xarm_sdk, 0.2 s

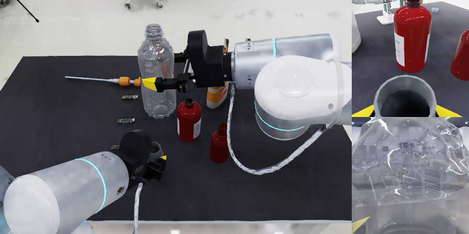R 619 57 285, 22 95 -20, 97 -23 0, 73. L 519 69 86, 65 -42 -63, -55 -84 0, 47. Camera 116 19 689, 67 -2 -75, -5 -100 -2
right.set_servo_cartesian([619.0, 56.6, 284.9, -179.1, -78.2, 76.1])
right.set_gripper_position(729)
left.set_servo_cartesian([519.4, 69.1, 86.2, -179.7, -51.1, -33.4])
left.set_gripper_position(476)

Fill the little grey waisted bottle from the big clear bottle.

right.set_servo_cartesian([614.2, 58.2, 281.7, -194.5, -77.7, 91.2])
right.set_gripper_position(315)
left.set_servo_cartesian([522.0, 69.2, 138.3, -179.4, -51.9, -33.5])
left.set_gripper_position(27)
